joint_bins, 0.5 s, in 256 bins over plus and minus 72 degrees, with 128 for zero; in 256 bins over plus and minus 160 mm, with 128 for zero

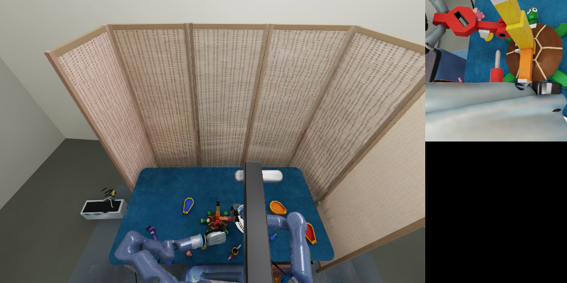R joints 81 -80 31 -88 59 57 -86, 409 -27 139, -48 49 -73, 87 13 -48, 15, tips -32 87 128, -30 126 130, -28 83 92, -42 84 79, -72 97 93. L joints -43 -80 -8 -104 -62 -45 -103, 323 64 184, 73 -3 -69, -5 -100 -2, 13, tips 15 86 121, 13 123 123, 15 85 84, 29 85 71, 58 99 87. Camera -56 73 1302, 70 4 -72, 5 -100 0

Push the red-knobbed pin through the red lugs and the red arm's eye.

128 128 128 128 128 128 128 0 128 128 128 128 128 128 128 128 128 128 128 128 128 128 128 126 128 128 130 128 127 125 0 128 128 128 128 128 128 128 128 128 128 128 128 128 128 128
